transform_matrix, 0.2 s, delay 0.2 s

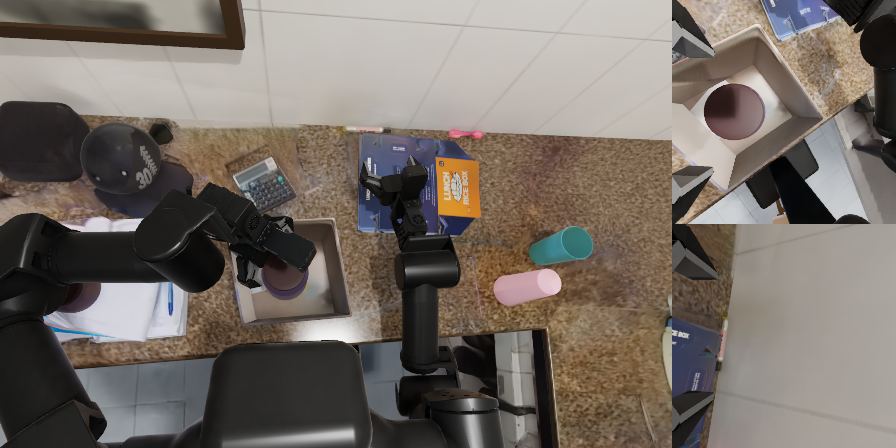R 565 -228 172, 95 15 -26, 15 -99 -1, 107. L 304 29 240, -17 -30 -94, -87 50 0, 107. Camera 161 -7 992, 27 -11 -96, -3 -99 11
right matrix: 0.262 0.151 0.953 0.565 0.033 -0.989 0.147 -0.228 0.964 -0.007 -0.264 0.172; gripper: 0.107
left matrix: -0.469 -0.866 -0.172 0.304 -0.814 0.500 -0.297 0.029 0.343 0.000 -0.939 0.240; gripper: 0.107

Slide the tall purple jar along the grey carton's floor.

left matrix: -0.468 -0.867 -0.171 0.299 -0.815 0.499 -0.295 0.021 0.341 0.001 -0.940 0.203
